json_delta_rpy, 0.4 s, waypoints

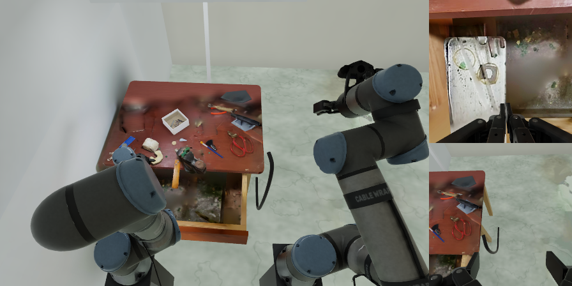R 374 -368 439, 50 0 -87, -2 -100 -2, 88. L 286 320 -2, 0 4 -100, -7 -100 -4, 5. Camera -171 -31 1068, 56 3 -83, 3 -100 -2

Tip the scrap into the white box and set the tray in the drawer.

{"left": {"position": {"x": 16.2, "y": 29.1, "z": -87.3}, "rotation": {"roll": -0.3, "pitch": -1.1, "yaw": 1.2}, "grip": 0.00}}
